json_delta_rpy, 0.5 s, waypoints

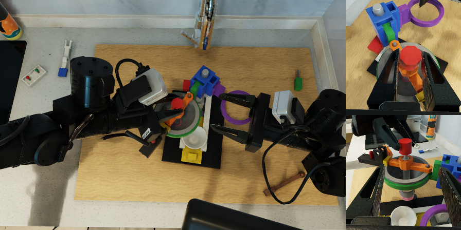R 403 23 216, 2 100 2, 100 -2 -4, 60. L 393 115 217, 55 -71 -44, -80 -60 -3, 22. Camera 194 62 706, 34 10 -93, 27 -96 0

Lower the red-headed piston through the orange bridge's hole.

{"right": {"position": {"x": 0.1, "y": -0.8, "z": 0.1}, "rotation": {"roll": -0.2, "pitch": -0.2, "yaw": -0.4}}, "left": {"rotation": {"roll": -0.1, "pitch": -0.2, "yaw": 0.0}, "grip": 0.42}}
